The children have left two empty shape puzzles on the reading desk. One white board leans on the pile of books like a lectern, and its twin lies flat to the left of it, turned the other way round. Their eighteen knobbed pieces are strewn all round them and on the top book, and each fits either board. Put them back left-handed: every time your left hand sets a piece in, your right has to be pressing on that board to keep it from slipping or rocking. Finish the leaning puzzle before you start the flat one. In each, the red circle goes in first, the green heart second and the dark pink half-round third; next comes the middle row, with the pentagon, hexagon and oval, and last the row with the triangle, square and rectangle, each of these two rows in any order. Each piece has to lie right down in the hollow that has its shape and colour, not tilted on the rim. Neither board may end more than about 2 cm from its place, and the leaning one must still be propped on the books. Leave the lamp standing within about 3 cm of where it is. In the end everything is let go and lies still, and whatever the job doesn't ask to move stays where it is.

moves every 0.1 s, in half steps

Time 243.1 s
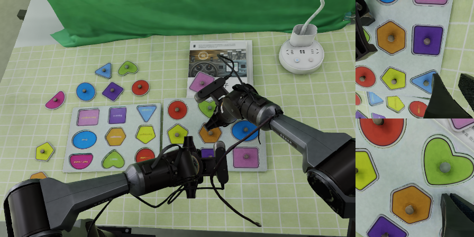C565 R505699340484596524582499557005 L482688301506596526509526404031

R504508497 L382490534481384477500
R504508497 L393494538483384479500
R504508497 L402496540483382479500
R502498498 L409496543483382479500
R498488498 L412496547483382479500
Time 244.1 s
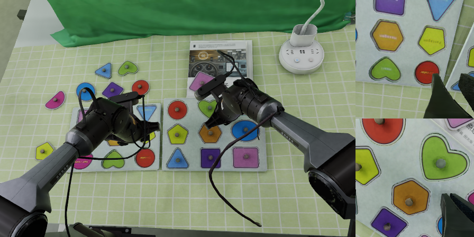C565 R505694340486596522582499557005 L446686323504599514597493521031

R424378558529494521500 L437504572485382477500
R374410542531484524500 L443506579485382475500
R342446518527476523500 L445508583484382473500
R329482500525472521500 L451510590482382471500
R325494495525472523500 L454512593482382471500
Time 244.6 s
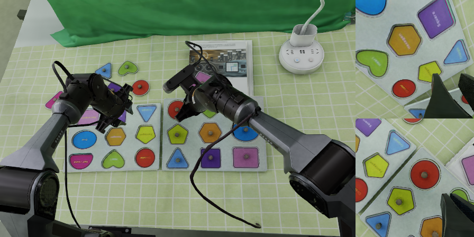C565 R480686344470590533574500567005 L435687340512599511547485587031

R327500494526474527500 L463516599481382467500
R329504494526476529500 L470518604481384465500
R356526505521482524500 L488526611478386464500
R382546512516488519500 L501532616478388460500
R441546520509496513500 L524546618485418466500
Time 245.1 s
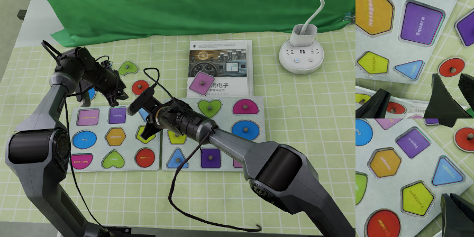C565 R452700341456582536563500578005 L431692363526596515467494594031

R489534529505504505500 L542558618493448475500
R504500528505506505500 L549560580497480486500
R503476524506504507500 L552556543498498492500
R502472520506504507500 L534534516
R502474518505502505500 L516514509
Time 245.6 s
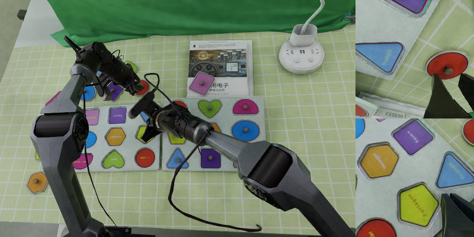C565 R451706343455582536563500577005 L439703375532594514455502589031

R502474518505504505500 L504502507
R504474518503504505500 L502498508
R503474516503504505500 L499500506
R501476514 L501500504
R498480509
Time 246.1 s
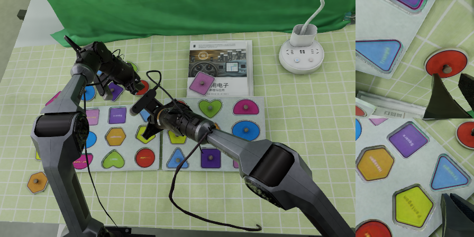C565 R452705345455581537564501576005 L440703376532593515455501589031

R495484503
R494488499
R493490497
R493492497
R495496497
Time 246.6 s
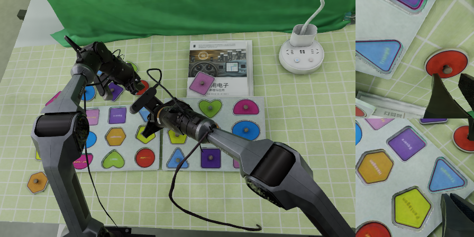C565 R452703345454580538565501576005 L440703376532593515455501589031

R495498497
R497500496
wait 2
R500506502 L501516496498500500495
R502512502 L502532489496500501495
R502514502 L502536489496500501493
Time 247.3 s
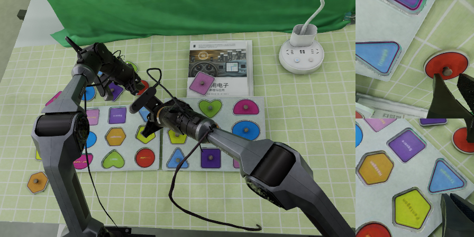C565 R451703345454580538565501576005 L440704376532593516455501589027

R502516500 L504534489496500499493
R502520498 L502522491498500498493
R504522497 L502512491498500500493
R504524497 L500512490496500501493
R503526495 L502512487496502501493
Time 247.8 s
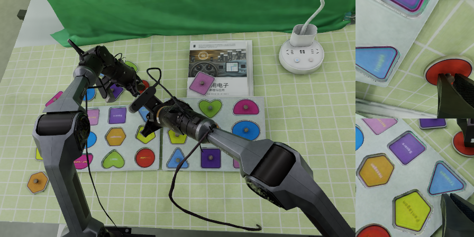C565 R451702346453579539565501576005 L440707376532593517454500589015

R505530495 L501512485494502499494
R507534493 L501512485494502501495
R511538492 L500498492496500501495
R511538492 L500486498498500500495
R511538492 L500470498498500500506
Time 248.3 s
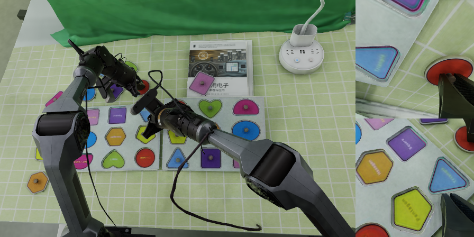C565 R451705345453579539565501576005 L440707376532593516455500589012

R510534490 L500456498
R510534490 L484444499502494500500
R513532491495500495500 L470432502506488499500
R513532491494500493500 L439434480510474498500
R513532491494500493500 L413444454509464496500
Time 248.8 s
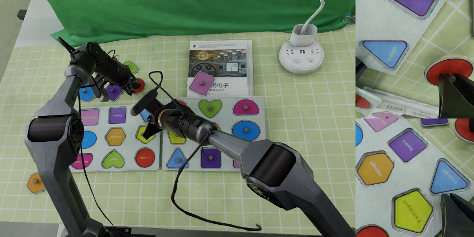C565 R451705345451578540565501576005 L436699371532593517449502586012

R514532491494500493500 L409460423509456494500
R514532491494500493500 L420468408513454495500
R513532491494500493500 L447476390513458495500
R513530491494500493500 L468482382516462497500
R513528491494500493500 L497488376516472499500
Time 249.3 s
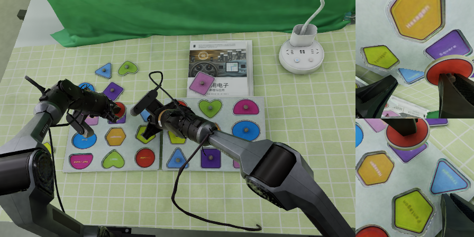C565 R451705345451577541565501576005 L424696347528591529428500569012

R513528491494500493500 L519494374516480501500
R511526494494500493500 L551502379515496501500
R511524494494500493500 L579506386515512501500
R511522494495500495500 L598510411514526499500
R511522494495502495500 L607512433514536497500
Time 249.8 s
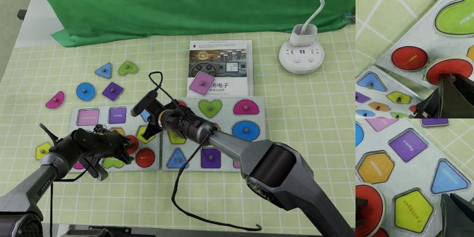C565 R451705345451577541564500577005 L438699320530590533432496573012

R509522494495502495500 L583518457507530496500
R509522496495502495500 L557522470502522498500
R509522496495502495500 L528514488502510500500
R509520496495502495500 L512506500
R509520496495502495500 L503498505
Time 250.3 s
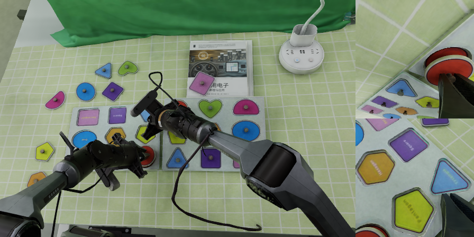C565 R451705345451577541564500577005 L447703314535589530441496581012

R509520496495502495500 L502496508
R509520494495502495500 L501496506
R509520496495502495500 L501496506
R509520496495502495500 L501498506
R509522496495502495500 L501498506
R509522494495502495500 L501498506
R509520494495502495500 L501498504
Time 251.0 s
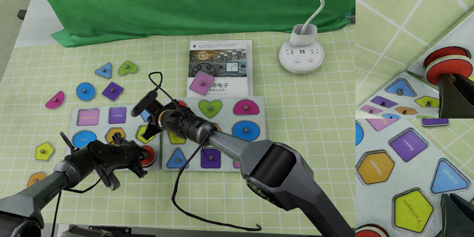C565 R451705345451577541564500577004 L448703315535589530441496581012

R509520496495502495500 L501498504
R509520496495502495500 L501506504
R509520496495502495500 L500514502
R509520494495502495500 L498518502
R509520496495502497500 L498516498
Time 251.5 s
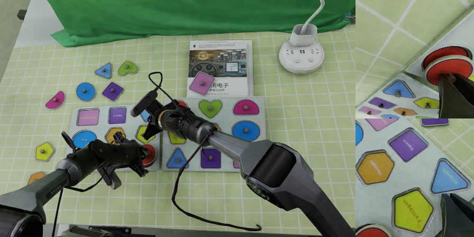C565 R451705345451577541564500577004 L448704316535588531441495581012

R509520496495500495500 L497512495
R509520496495500495500 L494508493
R509520496495500495500 L494506493
R509520496495502497500 L494506493
R509520496495502497500 L496506493
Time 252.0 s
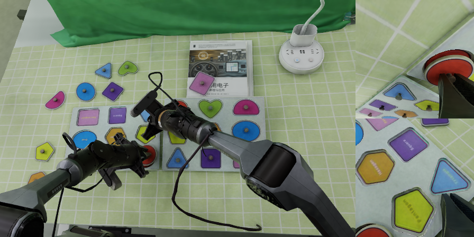C565 R451705345451577541564500577004 L448705315535588531442495581012

R509520496495502497500 L494504493
R509520496495502497500 L494500493
R509520496495502495500 L494498493
R509520496495502495500 L494498491
R509520496495502497500 L494498489
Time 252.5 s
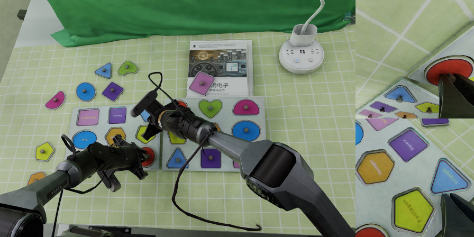C565 R451705345451577541564500577004 L447705314535589530441495581012

R509518496495502497500 L496498491
R509520496495502495500 L497498495
R509520496495502495500 L499498496
R509520496495502497500 L499498496
R509520496495502497500 L499498496
R509520496495502495500 L499498496
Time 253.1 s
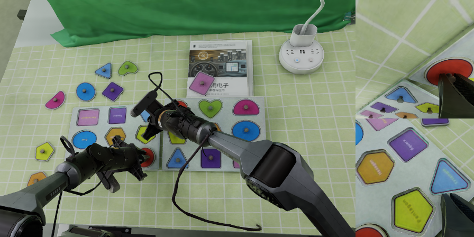C565 R451705345451577541564500577004 L447705314535589531441495581012

R509518496495502495500
R509520496495502497500
R509520494495502497500
R509520496495502495500
R509520496495502495500
R509518496495502495500
R509518496495502497500 L500498500498500500520
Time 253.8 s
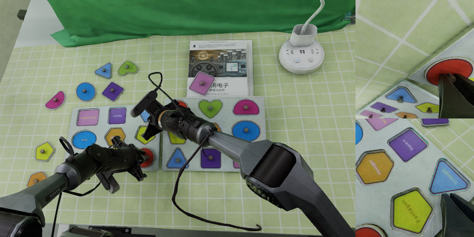C565 R451705345451577541564500577004 L446705314535589531441495581016

R509518496495502497500 L500498500498500500520
R509520496493502495500 L500498502500500500512
R509520496495502495500
R509518496495502495500 L503498504
R509518496495502497500 L503498504
R509520496495502497500 L503498504
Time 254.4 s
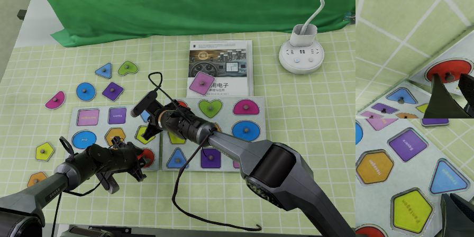C565 R451705345451577541564500577004 L446705313534589530441495581031

R509520496495502495500 L501486504
R509520496493502495500 L501474504
R509520494493502497500 L479466496502522512500
R509518496495502495500 L457466488503546524500
R509518496495500495500 L420468520513572536500
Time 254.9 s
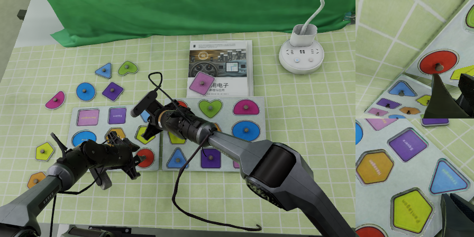C565 R451705345451577541564500577004 L442699314533590528452490587031

R509518496495502495500 L395470556521588545500
R509520496495502495500 L393478587525602544500
R509520496493502497500 L403490597521608543500
R509518496493502497500 L423498601518612539500
R509518496495502495500 L437504601516614538500
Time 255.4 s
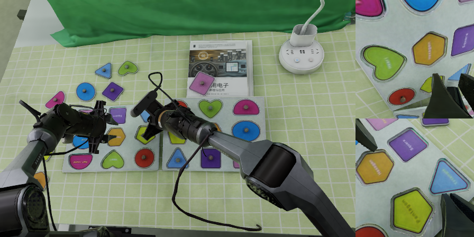C565 R451705345451577541564500577004 L423694334525594524523470593031

R509518496495502495500 L450506604517616535500
R509520496495502495500 L456508605517618535500
R509518496495502497500 L467510609519618533500
R509518496495502497500 L475512609519618533500
R509518496495502495500 L486514611521616532500
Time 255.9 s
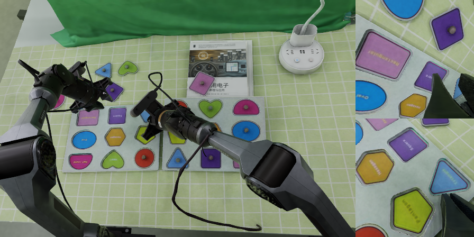C565 R451705345451577541564500577004 L416695358521596520587472541031

R509520496495502495500 L493514614523616534500
R509520496495502497500 L512516620525616534500
R509518496495502497500 L525518625526616536500
R509520496495502495500 L546520638531592530500
R509520496495502495500 L560520645537570523500
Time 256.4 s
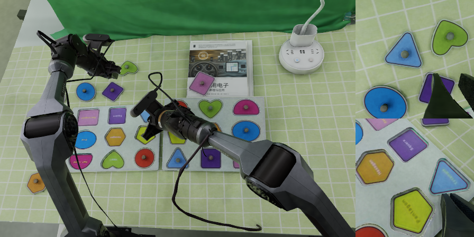C565 R451705345451577541564500577004 L419697385517595525594492467031

R509518496493502497500 L560530606527542513500
R509518496493502497500 L554538565518524507500
R509520496495502495500 L535530530507512505500
R509518496495502495500 L518516517505504503500
R509518496495502495500 L506504511
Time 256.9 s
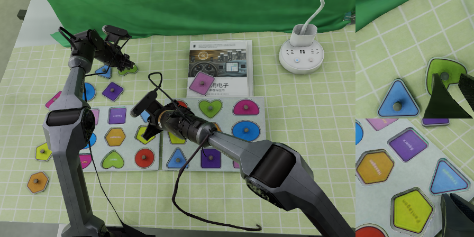C565 R451705345451577541564500577004 L426703396518594531589498454031

R509520496495502495500 L504502507
R509520496495502497500 L504502507
R509518496495502497500 L504502507
R509518496495502495500 L505502505
R509518496495502495500 L505502503
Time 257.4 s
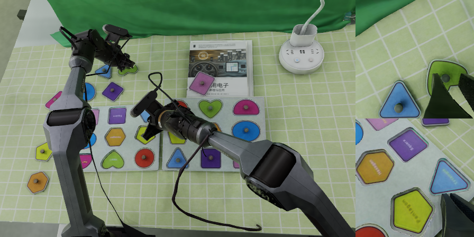C565 R451705345451577541564500577004 L426703397517593532588500453031

R509518496495502497500
R509518496495502497500
R509520496495502495500
R509520496495502495500
R509520496493502497500
R509518496493502497500 L501518496498500500495
R509518496495502495500 L501536494498500500495
R509518496495502495500 L501542494496500499493
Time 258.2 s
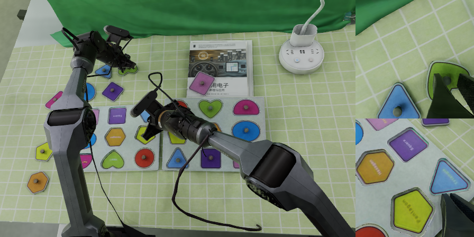C565 R451705345451577541564500577004 L427705397517593532589500454026

R509520496495502495500 L503538493496500499493
R509518496495502495500 L503522495498500498493
R509518496495502497500 L501512496498500498493
R509518496495502497500 L501512494498500498493
R509520496495502495500 L500512492496500499493
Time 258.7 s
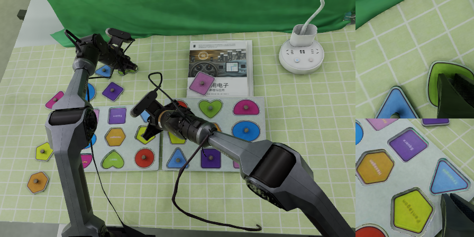C565 R451705345451577541564500577004 L427707397516593533589501454014

R509518496495502495500 L500512492496500499494
R509518496495502497500 L500512490496500499495
R509520496495502497500 L500512490496500499495
R509520496495502495500 L500512490496500499495
R509518496495502495500 L499496494498500498506
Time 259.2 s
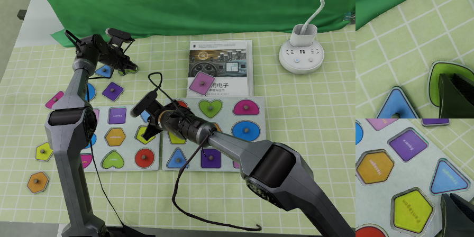C565 R451705345451577541564500577004 L427707397516593534589501454012

R509518496495502497500 L500482498
R509518496495502497500 L489464488498502500500
R509518496495502495500 L478446480500504500500
R509518496495502495500 L460440445498504500500
R509518496495502497500 L444436415498504500500
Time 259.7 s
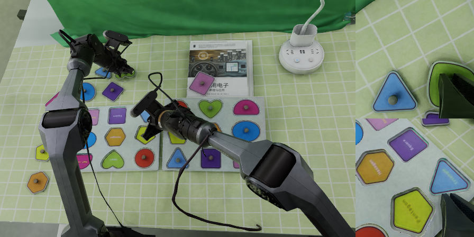C565 R451705345451577541564500577004 L425704389518595526587497451012

R509520496495502497500 L444446383498504500500
R509518496495502495500 L449456370498504500500
R509518496495502495500 L462466361500504500500
R509518496495502497500 L471470357500504500500
R509518496495502497500 L481476357
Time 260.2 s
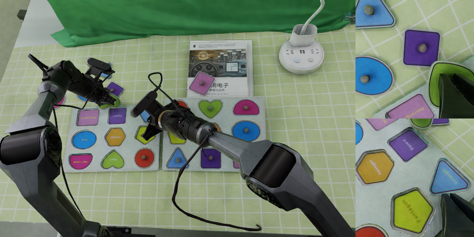C565 R451705345451577541564500577004 L417700357520596518585492448012

R509518496495502495500 L487480356504504501500
R509520496495502495500 L497486356507504503500
R509518496495502497500 L503490356507504503500
R509518496495502497500 L514496369509504502500
R509518496495502495500 L521502381511504502500
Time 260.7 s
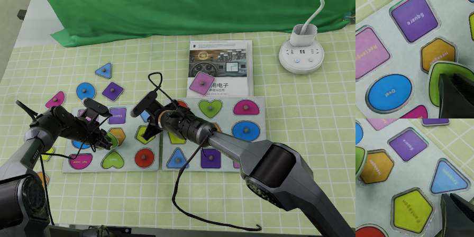C565 R451705345451577541564500577004 L419700323521597515583491444012

R509518496495502495500 L524514409509504502500
R509518496495502497500 L523522432506504501500
R509518496495502497500 L512512471506502501500
R509520496495502495500 L505500497508502500500
R509520496495502495500 L499490515509500502500
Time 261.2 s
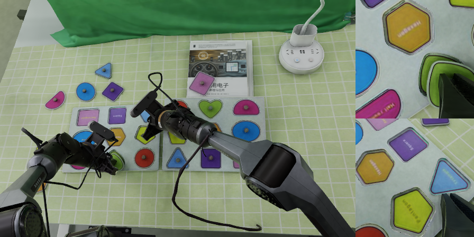C565 R451705345451577541564500577004 L423704310522597514581490443012

R509518496495502497500 L497488517509500502500
R509518496495502497500 L497488515507500503500
R509518496495500497500 L497488515507500503500
R509518496495500495500 L498490513506500501500
R509520496495502495500 L496492511
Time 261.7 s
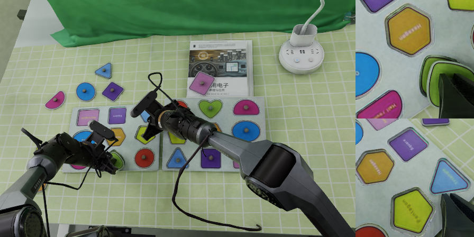C565 R451705345451577541564499577004 L423703311521596516581492442012

R509518496495502497500 L498494509
R509518496493502497500 L497496507
R509518496495502497500
R510518498495502497500
R510518498495502497500
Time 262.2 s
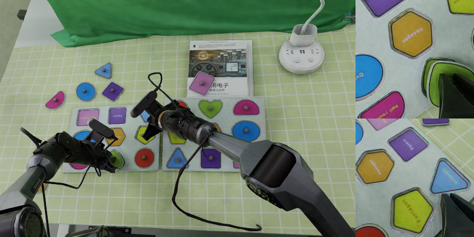C565 R451705345451577541564499577004 L422703312521596517581493442012

R509518496495502497500
R509518496495502497500 L498512498
R509518496493502497500 L497520496
R509518496493502497500 L497526495
R509518496495502495500 L498528488
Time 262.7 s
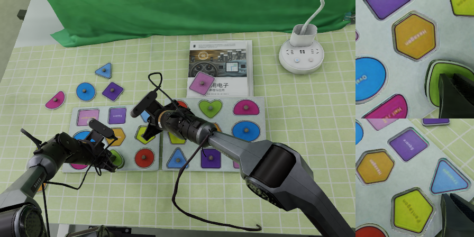C565 R451705345451577541564500577004 L422704313521596520581494442012

R510518498495502495500 L499522486494500499500
R510518498495502497500 L500516488494500499500
R510518498495502497500 L502512487494500499500
R510518498495502497500 L502512487494500499500
R510518498495502497500 L502510491
R510518498495502495500 L501508494
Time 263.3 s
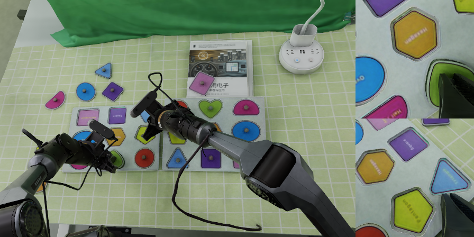C565 R451705345451577541564500577004 L422705313521596519581494442012

R510518498495502497500 L500506500
R510518498495502497500 L501504504
R510518498495502495500 L502504508
R510518498495502497500 L500502508
R510518498495502497500 L499502504
